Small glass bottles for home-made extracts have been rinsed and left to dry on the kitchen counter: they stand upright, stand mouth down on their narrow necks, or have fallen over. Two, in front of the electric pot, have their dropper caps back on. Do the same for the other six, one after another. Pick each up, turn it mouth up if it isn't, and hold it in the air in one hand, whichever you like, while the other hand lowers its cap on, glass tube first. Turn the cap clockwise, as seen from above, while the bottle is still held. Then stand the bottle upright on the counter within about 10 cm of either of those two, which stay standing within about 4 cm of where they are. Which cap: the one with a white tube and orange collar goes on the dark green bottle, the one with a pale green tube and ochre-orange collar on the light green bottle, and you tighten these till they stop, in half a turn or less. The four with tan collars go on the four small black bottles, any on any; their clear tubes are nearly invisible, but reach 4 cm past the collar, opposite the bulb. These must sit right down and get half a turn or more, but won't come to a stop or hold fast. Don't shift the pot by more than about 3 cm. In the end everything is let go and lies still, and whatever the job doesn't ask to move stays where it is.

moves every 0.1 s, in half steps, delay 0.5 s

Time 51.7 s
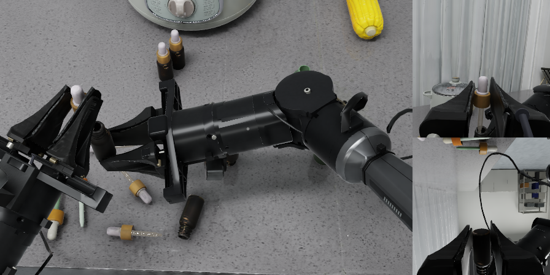C559 R462636324404526494506500400022 L463608324548473583586499450018

L500516500
L500514500
L500516500
L500516500
L500516500
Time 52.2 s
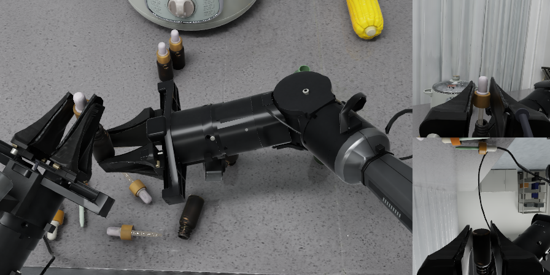C559 R461636324404526494507500400022 L462611324548473583587499450018

L500516500
L500520500
L500518500
L500516500
L500520500
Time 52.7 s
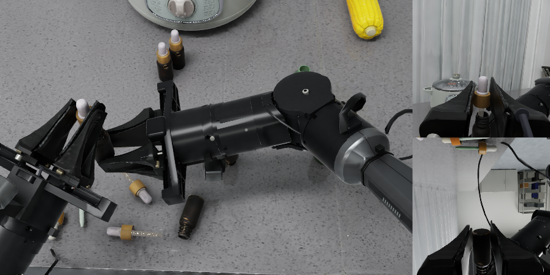C559 R461636324404526494507500400022 L462613324548473583587499450018

L500522500
L499524502
L500500500500500500490
L500500500
hold
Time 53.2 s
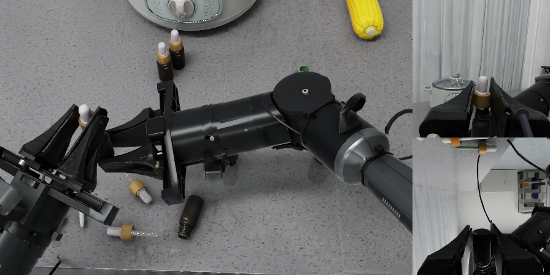C559 R461636324404526494507500400022 L463616324548472583586499450018

hold
hold
L497498501
L497498501497502501490
L497500501
